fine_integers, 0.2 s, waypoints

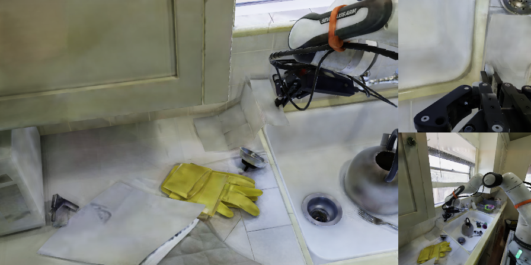R 694 211 107, 11 35 -93, -8 94 34, 9. Camera -137 537 937, 67 -9 -74, -14 -99 0
69385,21087,10658,-817,29666,5356,862

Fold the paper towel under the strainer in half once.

69144,21133,10659,-799,29723,5272,1
